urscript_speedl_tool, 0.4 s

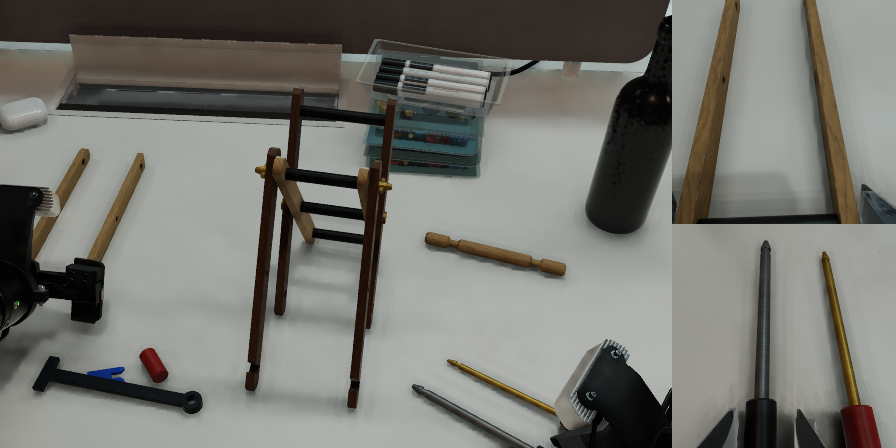R 187 608 352, -64 60 47, 59 0 81, 30. L -296 607 570, 10 53 84, 99 0 -12, 87. Camera 625, 0 69 72, 100 0 0

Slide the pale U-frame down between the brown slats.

speedl(in_tool([-0.002, 0.000, 0.001, 0.00, 0.00, 0.00]), a=5) # right
rq_move(179) # right
speedl(in_tool([0.000, 0.000, 0.000, 0.02, 0.00, 0.00]), a=5) # left
rq_move(12) # left
